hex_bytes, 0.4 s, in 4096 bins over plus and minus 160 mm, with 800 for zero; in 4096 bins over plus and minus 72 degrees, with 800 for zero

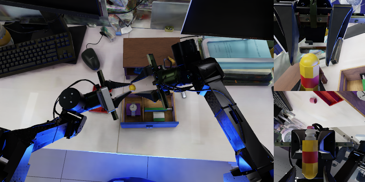R -5 564 239, -87 49 -3, 31 49 -81, 37. L -25 598 251, 95 -9 30, 31 49 -81, 19. Camera 769, 0 93 37, 100 0 0

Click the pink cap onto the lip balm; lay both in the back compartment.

806800822804807802FFF800800800800800800FFF
